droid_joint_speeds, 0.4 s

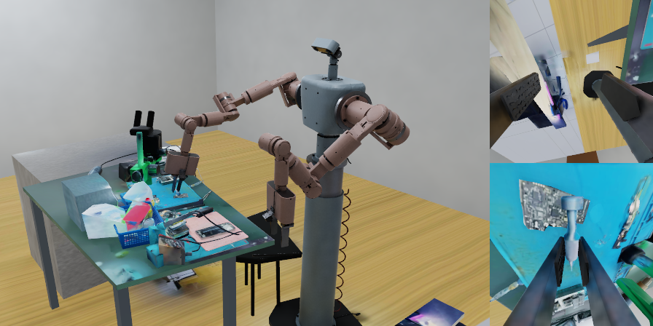R joints -23 86 45 -35 33 81 -73, 651 -264 53, 25 -8 -97, 97 9 24, 16. L joints -128 -107 84 -104 25 139 14, 422 417 119, 0 -1 -100, 0 -100 1, 82. Camera 982 1617 873, -32 -88 -34, -94 34 0

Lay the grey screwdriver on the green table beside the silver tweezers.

[-0.01, -0.05, -0.03, -0.17, 0.03, 0.11, 0.07, 1.00, 0.00, 0.00, 0.00, 0.00, 0.00, 0.00, 0.00, 0.00]
